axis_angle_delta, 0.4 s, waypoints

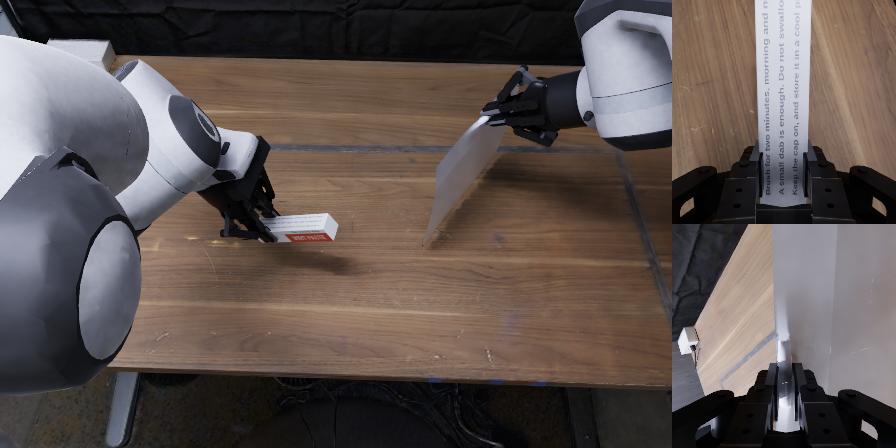R 632 -208 247, 43 61 -66, -39 -54 -75, 9. L 498 140 124, -7 -48 -88, -97 25 -6, 22. Camera 19 25 873, 54 1 -84, 2 -100 0

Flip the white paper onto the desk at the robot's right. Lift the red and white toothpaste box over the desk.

right position: 0.6 -0.5 0.1; rotation: 0.79 -0.37 0.49 1.1; gripper: 0.0
left position: 0.3 -0.6 0.1; rotation: -0.62 0.30 0.72 0.6; gripper: 0.0
